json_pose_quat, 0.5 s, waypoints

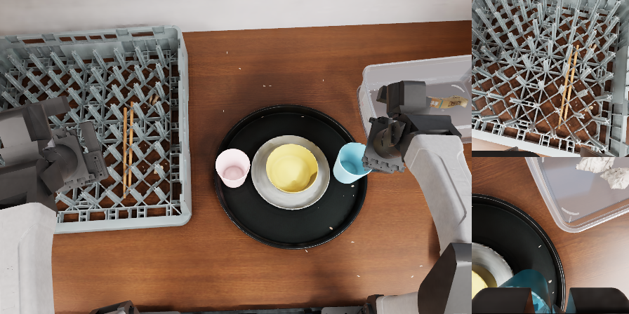R 308 -260 114, 29 -4 -96, -31 -95 -5, 5. L 279 308 217, 53 13 -84, 25 -97 1, 73. Camera 37 17 902, 36 1 -93, -3 -100 -2
{"right": {"position": [0.308, -0.260, 0.114], "rotation": [0.001, -0.976, 0.157, -0.148], "gripper": 0.005}, "left": {"position": [0.279, 0.308, 0.217], "rotation": [0.033, -0.950, -0.120, -0.285], "gripper": 0.073}}

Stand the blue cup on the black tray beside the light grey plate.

{"right": {"position": [0.322, -0.267, 0.118], "rotation": [-0.007, -0.972, 0.169, -0.164], "gripper": 0.000}, "left": {"rotation": [0.033, -0.951, -0.120, -0.284], "gripper": 0.074}}
